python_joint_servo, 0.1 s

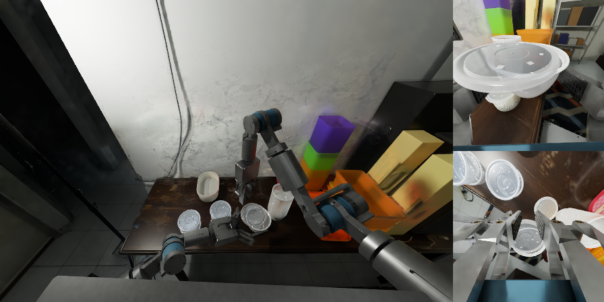R joints 165 -110 -107 -51 14 125 -6, 456 -52 246, 1 0 -100, 61 -80 0, 28. L joints -82 -89 143 -108 -23 31 29, 395 -118 181, 38 -89 -26, -92 -39 0, 85. Torso joints 138. Base. Camera 49 -2 813, 80 5 -60, 4 -100 -2
right.servo_j([2.879, -1.913, -1.865, -0.883, 0.243, 2.179, -0.107])
right.gripper.move(0.028)
left.servo_j([-1.432, -1.553, 2.500, -1.878, -0.403, 0.542, 0.513])
left.gripper.move(0.085)
torso.move(0.138)
base.move(0.000, 0.000, 0.000)

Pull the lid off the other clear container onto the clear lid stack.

right.servo_j([2.859, -1.913, -1.867, -0.880, 0.240, 2.161, -0.105])
right.gripper.move(0.027)
left.servo_j([-1.432, -1.561, 2.503, -1.879, -0.393, 0.546, 0.513])
left.gripper.move(0.075)
